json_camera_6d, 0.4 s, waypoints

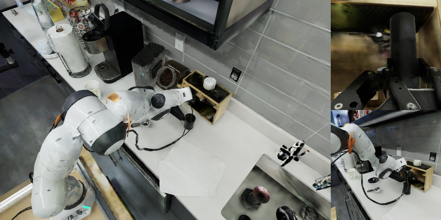R 151 -93 1101, 54 -16 83, -75 -55 38, 41. Camera 956, 0 -58 -81
{"arm": {"position": [0.151, -0.093, 1.101], "rotation": [-0.391, 0.824, 0.411, -0.745, -0.545, 0.384], "gripper": 0.041}}

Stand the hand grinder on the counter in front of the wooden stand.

{"arm": {"position": [0.097, -0.054, 1.074], "rotation": [-0.349, 0.856, 0.383, -0.802, -0.484, 0.351], "gripper": 0.001}}
